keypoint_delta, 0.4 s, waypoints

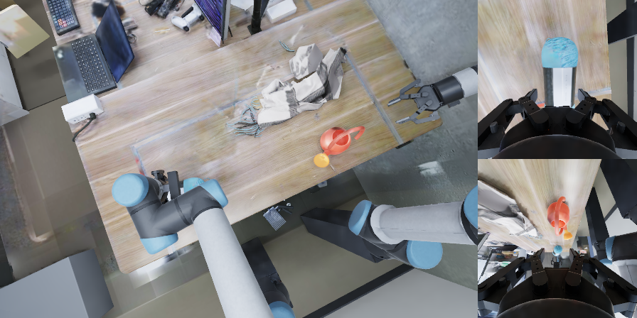R 514 717 283, -76 59 -26, 33 1 -94, 53. L -248 823 26, 0 100 0, 19 0 -98, 85. Camera 963, 0 98 17, 100 0 0

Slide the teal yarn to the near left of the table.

R500500500499500504502500496 L491513496500500503502501494
